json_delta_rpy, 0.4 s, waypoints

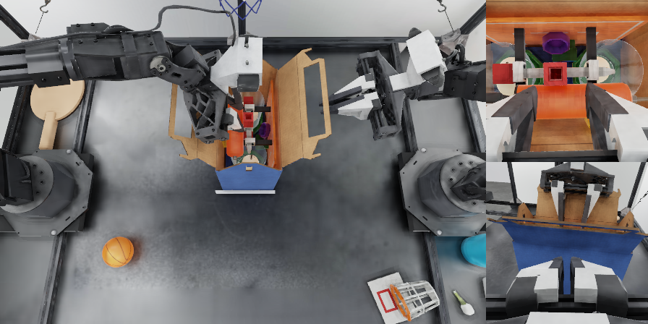R 120 -149 217, -11 96 -24, 99 13 4, 6. L 113 11 188, -1 -48 -88, -100 0 1, 39. Camera -127 0 688, 29 1 -96, 0 -100 -1

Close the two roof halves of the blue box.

{"right": {"position": {"x": 0.9, "y": 0.2, "z": -0.6}, "rotation": {"roll": 0.2, "pitch": 0.4, "yaw": -0.2}}, "left": {"position": {"x": 0.0, "y": 50.0, "z": 110.0}, "rotation": {"roll": -1.9, "pitch": -0.7, "yaw": -0.1}, "grip": 0.50}}
